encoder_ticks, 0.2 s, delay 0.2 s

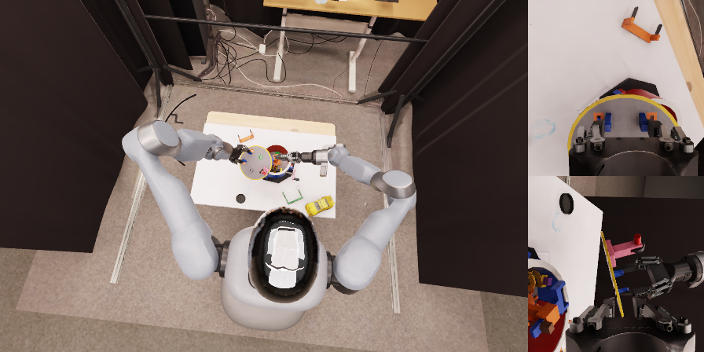R joints 13 55 -90 66 -49 33 48, 492 15 217, 1 97 -26, -11 26 96, 25. L joints -56 -60 137 -98 149 12 -1, 496 165 176, 26 -42 -87, 74 -49 46, 56. Camera -1 42 1400, 31 2 -95, 10 -99 1
2197,2670,1026,2795,1488,2425,2597,25,1408,1365,3609,934,3739,2183,2034,56

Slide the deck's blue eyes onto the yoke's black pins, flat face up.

2242,2743,997,2734,1388,2377,2620,26,1407,1366,3608,932,3739,2185,2034,43
